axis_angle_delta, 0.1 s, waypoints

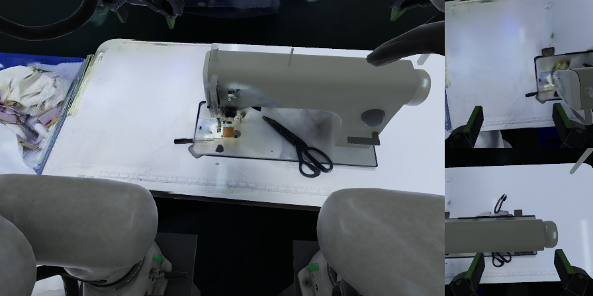R 351 -289 399, 48 -1 -88, -3 -100 0, 91. L 403 188 339, 31 2 -95, -10 -99 -5, 90. Camera -105 0 723, 51 6 -86, 6 -100 -3

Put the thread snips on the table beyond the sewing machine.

left position: 3.5 -6.1 -2.2; rotation: -0.04 0.94 -0.35 4.0
